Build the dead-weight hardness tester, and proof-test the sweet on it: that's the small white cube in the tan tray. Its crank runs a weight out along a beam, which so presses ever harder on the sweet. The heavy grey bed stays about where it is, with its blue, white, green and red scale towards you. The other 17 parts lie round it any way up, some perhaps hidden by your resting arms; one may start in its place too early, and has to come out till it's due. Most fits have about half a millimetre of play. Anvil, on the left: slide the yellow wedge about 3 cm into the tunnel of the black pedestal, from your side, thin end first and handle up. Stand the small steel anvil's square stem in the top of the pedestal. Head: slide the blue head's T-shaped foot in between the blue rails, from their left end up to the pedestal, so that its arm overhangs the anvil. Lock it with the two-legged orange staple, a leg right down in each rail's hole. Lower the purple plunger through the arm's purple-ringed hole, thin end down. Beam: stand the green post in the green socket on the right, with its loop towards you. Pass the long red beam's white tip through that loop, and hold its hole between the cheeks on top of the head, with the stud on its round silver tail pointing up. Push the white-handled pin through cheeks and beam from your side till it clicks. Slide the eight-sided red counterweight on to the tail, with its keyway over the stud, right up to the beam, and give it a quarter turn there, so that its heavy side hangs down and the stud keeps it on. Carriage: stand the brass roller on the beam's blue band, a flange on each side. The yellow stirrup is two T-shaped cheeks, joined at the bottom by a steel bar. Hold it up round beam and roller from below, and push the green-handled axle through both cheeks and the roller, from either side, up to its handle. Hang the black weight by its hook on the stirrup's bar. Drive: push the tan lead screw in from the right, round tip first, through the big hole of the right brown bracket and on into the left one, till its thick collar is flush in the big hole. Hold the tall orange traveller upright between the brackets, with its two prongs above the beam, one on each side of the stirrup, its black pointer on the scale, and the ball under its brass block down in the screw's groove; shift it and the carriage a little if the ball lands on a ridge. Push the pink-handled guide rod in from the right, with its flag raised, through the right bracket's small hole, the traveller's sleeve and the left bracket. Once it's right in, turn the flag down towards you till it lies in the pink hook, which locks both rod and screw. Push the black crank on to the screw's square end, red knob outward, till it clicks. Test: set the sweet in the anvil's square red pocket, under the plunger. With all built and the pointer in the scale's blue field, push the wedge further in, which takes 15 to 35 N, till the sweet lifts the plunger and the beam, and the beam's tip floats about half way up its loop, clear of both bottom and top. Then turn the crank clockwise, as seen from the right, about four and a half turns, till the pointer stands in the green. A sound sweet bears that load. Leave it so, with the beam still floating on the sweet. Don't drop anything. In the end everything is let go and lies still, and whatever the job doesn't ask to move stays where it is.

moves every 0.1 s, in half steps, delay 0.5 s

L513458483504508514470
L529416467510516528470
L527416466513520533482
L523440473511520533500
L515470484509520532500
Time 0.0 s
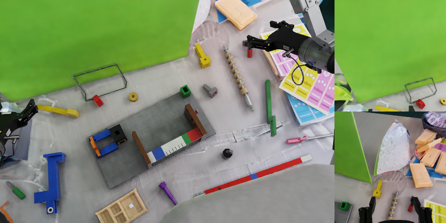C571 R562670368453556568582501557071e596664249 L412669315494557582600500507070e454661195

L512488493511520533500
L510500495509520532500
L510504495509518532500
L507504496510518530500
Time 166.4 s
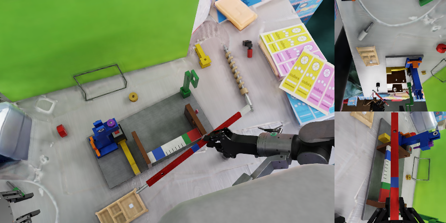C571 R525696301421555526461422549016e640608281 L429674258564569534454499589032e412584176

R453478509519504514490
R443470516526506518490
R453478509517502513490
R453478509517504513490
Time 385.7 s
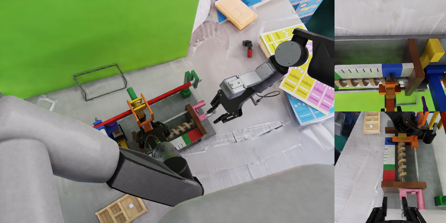C571 R534703320439571466452501588026e626624291 L487703313466569564412500453023e450603277

R492494506
R495496503
R496496501
R498498501
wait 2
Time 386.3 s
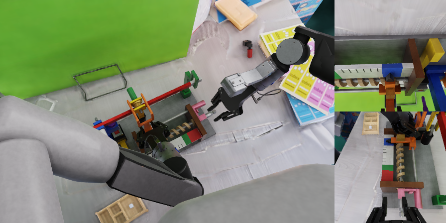C571 R533702320438571466452500588026e627623291 L487703313466569564412500453023e449603277

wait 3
R516476496498512499508 L505488489495500496500
R536452492499522498508 L511478478490500493500
R548452487499522496505 L516470482490500493500
R548468502499528498500 L518466480486496490500
R549480519497534495500 L523460480484494485500
R554492529498536493500 L526456489483488478500e470458487
R549496533499534496500 L526456495485482475500e472460488
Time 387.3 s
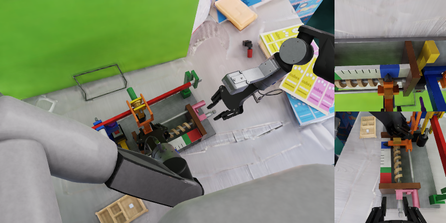C571 R535697320435571471460500592033e630619289 L488702310468572561412500453023e447602277

R549500533497536495500 L528452504487482473500
R546500535497536495500 L527458500485482473500
R546500535497534495500 L527458500483480472500e468480480
R546500536497536495500 L528460496483478472500e476476482
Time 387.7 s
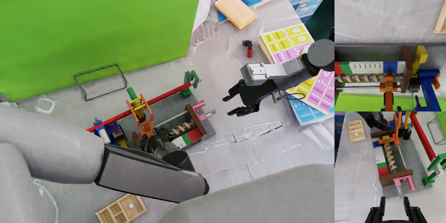C571 R544691325432572487483501598034e639609281 L491696304472583548415502448023e441598274

R541500539497536495500 L523452507487478475500
R539502539497534495500 L520452502487478475500
R532502539499532498500 L500444500492476479500
R528504538499530498500 L480436496495476482500e458456458
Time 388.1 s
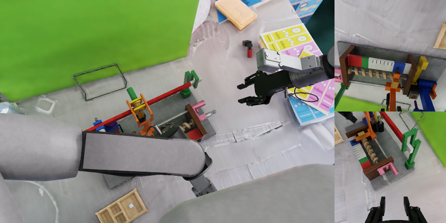C571 R553691333432573504509503600034e643602277 L497689301484593532424509436023e434594270

R519504527499522498500 L478444498500480487500e467446465
R519504535499524498500 L463450504505476489500
R523506549497532497500 L456456493500470485500
R523506557497536495500 L452470492501464484500
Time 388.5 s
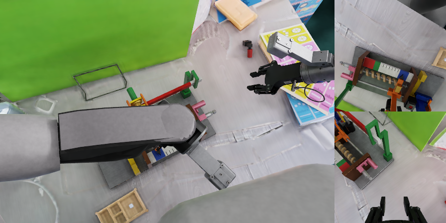C571 R560690343437575521535503593034e644599275 L500679300495598521438514423023e428590265

R520502560499536496500 L454484493501464484500e455502434
R516502559501534498500 L456496487499466483500e458506431
R518504560501534498500 L450494492500464485500
R518508558499536498500 L452496486499464483500
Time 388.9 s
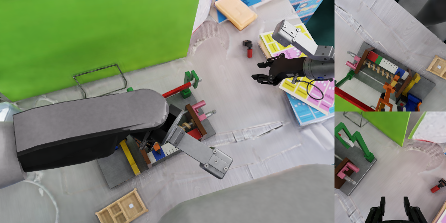C571 R565691352444576533555504584034e644599275 L493669298502598519455518413023e419586255

R516512559499536498500 L454496486501466484500
R509528555498534499500 L453496488501464484500
R503542553498534499500 L455496489499466483500
R500532529498520499500 L471496493498480491500
